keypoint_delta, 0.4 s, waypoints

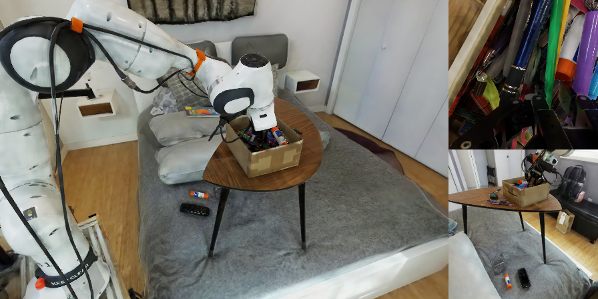R 134 485 712, 17 94 31, 58 -35 74, 17. Camera 552, -1 58 81, 100 1 0

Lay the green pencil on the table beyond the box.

R498499498508495512488507487
